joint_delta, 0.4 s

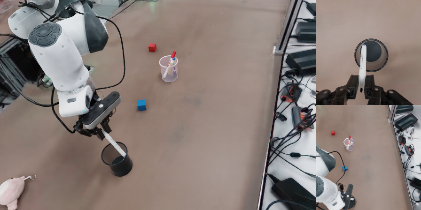R joints -8 14 -27 -118 10 131 -28, 485 -326 168, 2 1 -100, -22 -98 -2, 11. Camera 878 -596 738, -35 57 -74, 91 41 -12

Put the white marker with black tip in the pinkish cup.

R572337524422376415663489
